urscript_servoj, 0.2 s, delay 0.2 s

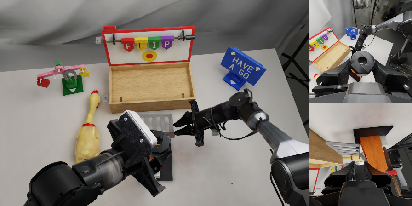R joints 7 116 -73 64 67 70, 353 -73 132, -6 81 -59, -98 6 17, 24. L joints -44 77 -91 -14 60 15, 230 12 404, 40 -67 -62, -86 -51 0, 50. Camera 94 30 899, 43 -4 -90, -9 -100 0
servoj([0.1256, 2.0160, -1.2748, 1.1097, 1.1777, 1.2215]) # right
rq_move(194) # right
servoj([-0.7688, 1.3446, -1.5871, -0.2441, 1.0417, 0.2599]) # left
rq_move(127) # left

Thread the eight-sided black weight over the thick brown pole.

rq_move(192) # right
servoj([-0.7487, 1.3180, -1.5092, -0.2800, 0.9865, 0.3109]) # left
rq_move(235) # left
